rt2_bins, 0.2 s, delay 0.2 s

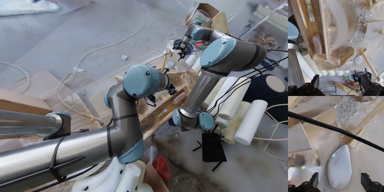R 652 -501 84, -26 24 -93, 67 74 0, 88. L 255 -203 374, 31 -59 -74, 88 47 0, 88. Camera 74 -3 765, 29 -13 -95, -17 -98 9

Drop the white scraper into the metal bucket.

0 128 128 128 128 128 128 1 128 128 128 128 128 128 1
